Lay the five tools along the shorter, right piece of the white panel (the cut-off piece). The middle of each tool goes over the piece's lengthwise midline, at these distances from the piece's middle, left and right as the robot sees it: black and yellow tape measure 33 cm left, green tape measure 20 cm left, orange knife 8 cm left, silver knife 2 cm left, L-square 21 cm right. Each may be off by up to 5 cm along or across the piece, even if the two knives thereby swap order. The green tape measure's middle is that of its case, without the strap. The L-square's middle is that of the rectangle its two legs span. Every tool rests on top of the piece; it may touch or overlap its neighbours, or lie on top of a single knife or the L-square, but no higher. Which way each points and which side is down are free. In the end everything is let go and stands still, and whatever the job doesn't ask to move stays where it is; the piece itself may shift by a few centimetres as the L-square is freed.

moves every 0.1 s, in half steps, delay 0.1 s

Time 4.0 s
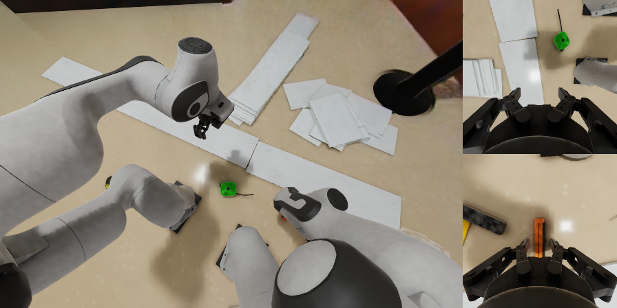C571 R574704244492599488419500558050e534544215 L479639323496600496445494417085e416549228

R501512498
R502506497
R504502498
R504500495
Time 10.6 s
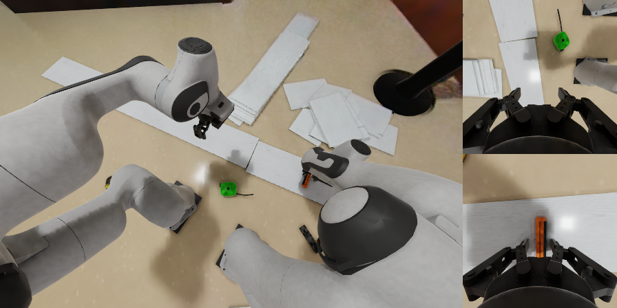C571 R605699285495599488411501546050e553554229 L479639323496600496445494417085e416549228

R477402355502510504500
R466434319502512504500
R459464302505512504500
R456482302506514505500
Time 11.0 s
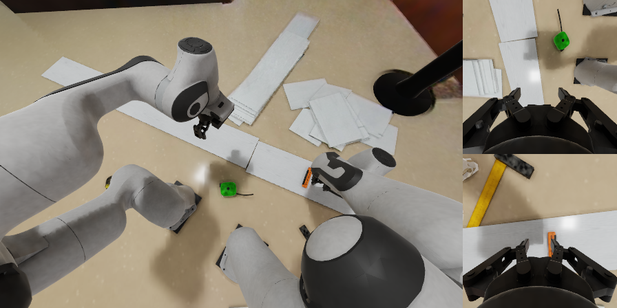C571 R607687268495599487414503551050e542547220 L479639323496600496445494417085e416549228

R459490312509514501500
R462492318510516500500
R464490322510516500500
R465490324508516499500
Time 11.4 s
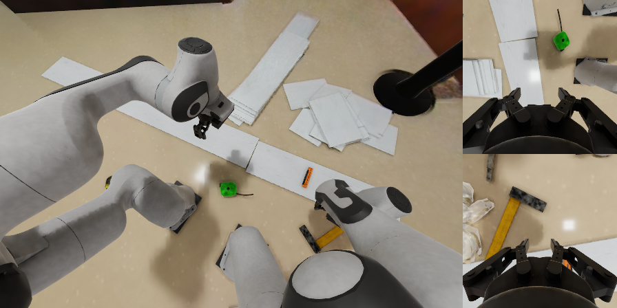C571 R605687239493599488418501557050e533543210 L479639323496600496445494417085e416549228

R467488325510514497500
R470490324508512496500
R470490324506512495500
R472492326505512496500
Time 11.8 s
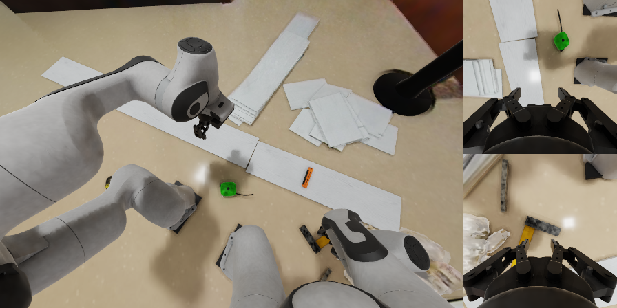C571 R603686212492599491424500565050e526542203 L479639323496600496445494417085e416549228

R472492328505510496500
R474494330505510496500
R475510341504508495500
R479526353504508495500
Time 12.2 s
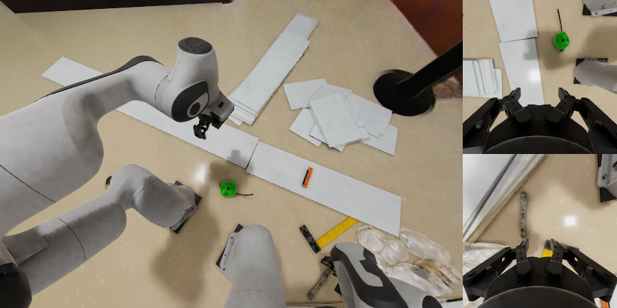C571 R601686185493600493429500571050e523542198 L479639323496600496445494417085e416549228

R482550393
R487574423
R491584459
R494584481
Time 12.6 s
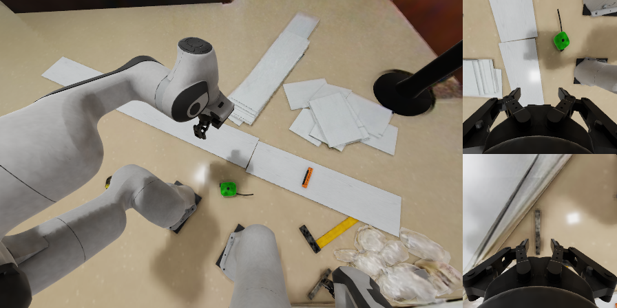C571 R599690168497600495432502573050e528542195 L479639323496600496445494417085e416549228

R497574490
R500560497
R502546501
R504536505
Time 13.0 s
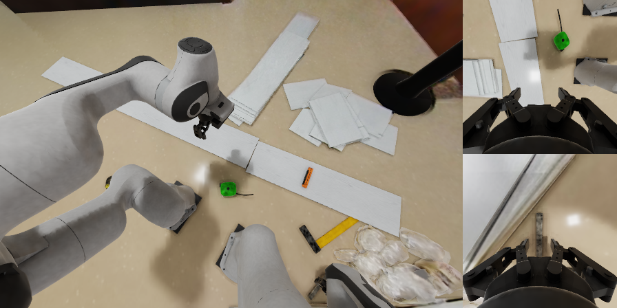C571 R598700166495600494431502573050e541545194 L479639323496600496445494417085e416549228

R502528507
R502524507
R500518507
R500514507
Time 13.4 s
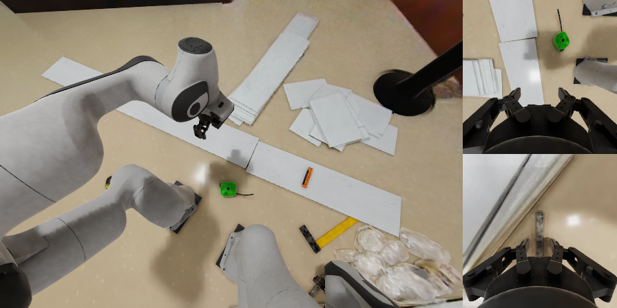C571 R598704166495600494431501573050e546547195 L479639323496600496445494417085e416549228

R499510504
R499508504
R499506504
R499506504
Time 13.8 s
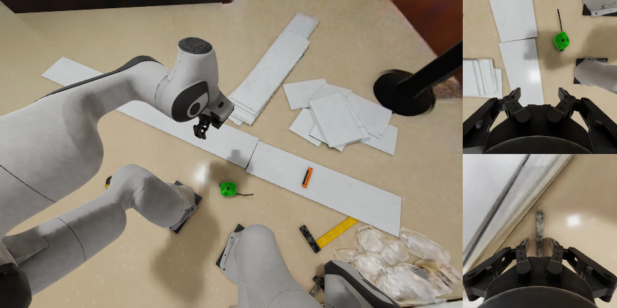C571 R598704166495600494431501572050e547547195 L479639323496600496445494417085e416549228

R499506504
R499506502
hold
hold
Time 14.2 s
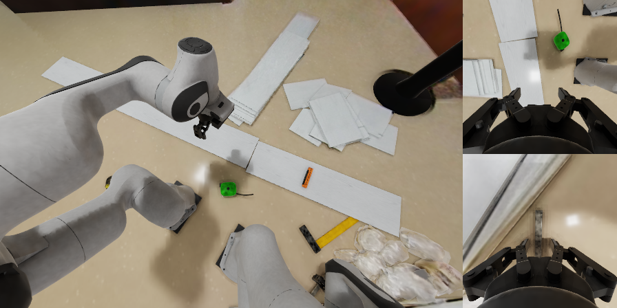C571 R598705167495600495431500572050e548547195 L479639323496600496445494417085e416549228

hold
hold
hold
hold
R499498502500502500460
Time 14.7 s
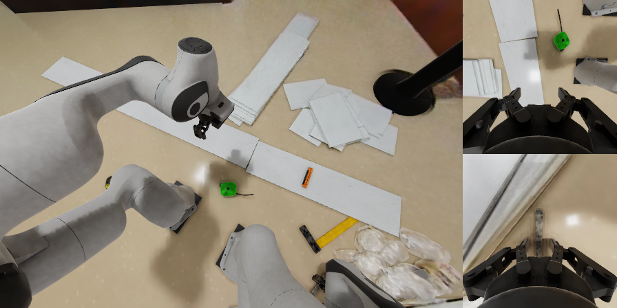C571 R598705166495600495431500572050e549547195 L479639323496600496445494417085e416549228

R499496502500502500460
R499496502500502500460
R499496502500502500465
R502492501500502500481
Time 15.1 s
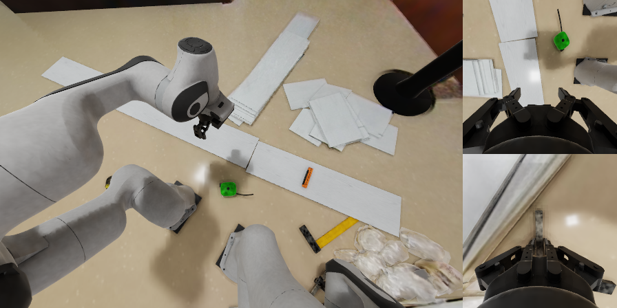C571 R598705167494600495431500572017e548547195 L479639323496600496445494417085e416549228

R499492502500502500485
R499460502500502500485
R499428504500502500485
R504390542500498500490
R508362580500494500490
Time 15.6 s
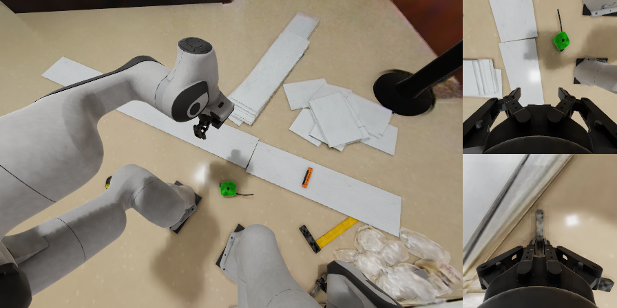C571 R599702166494600495431499572016e544546195 L479639323496600496445494417085e416549228

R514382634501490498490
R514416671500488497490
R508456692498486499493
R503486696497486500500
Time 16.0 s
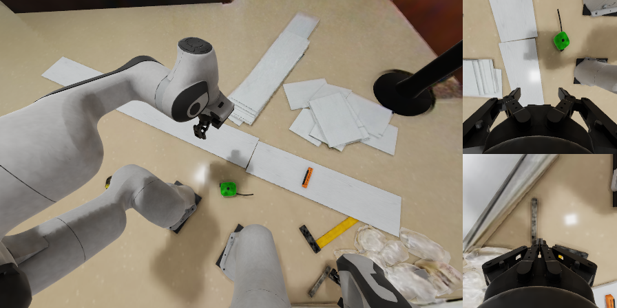C571 R604687183496600496427500568001e527542197 L479639323496600496445494417085e416549228

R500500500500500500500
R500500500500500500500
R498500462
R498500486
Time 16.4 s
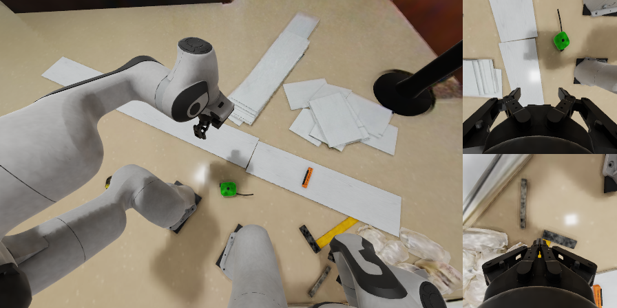C571 R606686196497600495425501566001e525542199 L479639323496600496445494417085e416549228

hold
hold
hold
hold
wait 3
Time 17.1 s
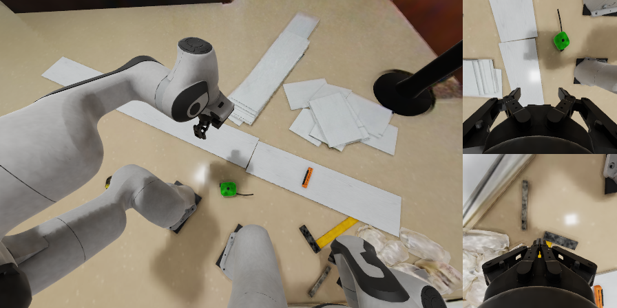C571 R606686195497600495424501566001e525542199 L479639323496600496445494417085e416549228

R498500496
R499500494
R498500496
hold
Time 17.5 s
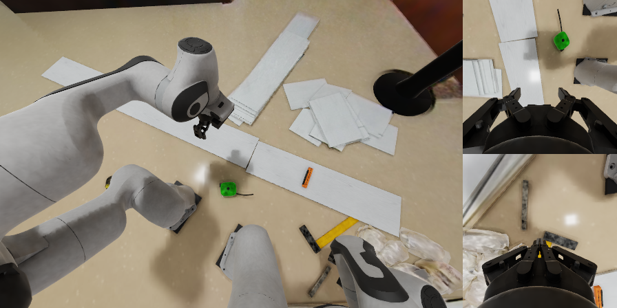C571 R606686195497600495424501565001e525542199 L479639323496600496445494417085e416549228

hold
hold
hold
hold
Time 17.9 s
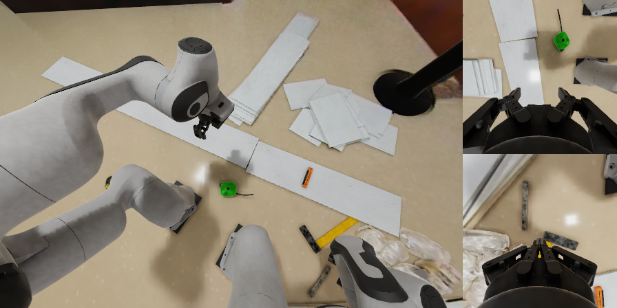C571 R606686195497600495424501566001e525542199 L479639323496600496445494417085e416549228

hold
R490500460500502500540
R481498421499504502540
R471510377499508502540
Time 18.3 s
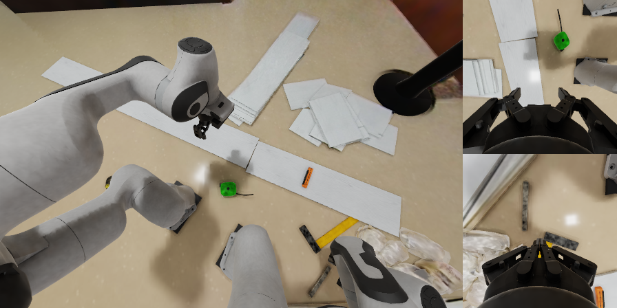C571 R605686193497600494425501566008e525542198 L479639323496600496445494417085e416549228

R463520351500510503536
R467542369500508503523
R474564397500504503510
R486578441
